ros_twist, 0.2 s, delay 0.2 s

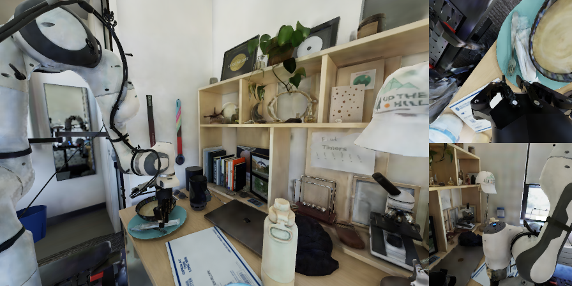R 386 116 64, -10 -8 -99, 73 67 -12, 36. Camera 161 -484 482, 65 75 -12, 76 -65 -1

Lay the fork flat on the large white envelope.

twist: {linear: {x: 0.001, y: 0.000, z: 0.002}, angular: {x: 0.00, y: 0.00, z: 0.00}}
gripper: {position: 0.035}
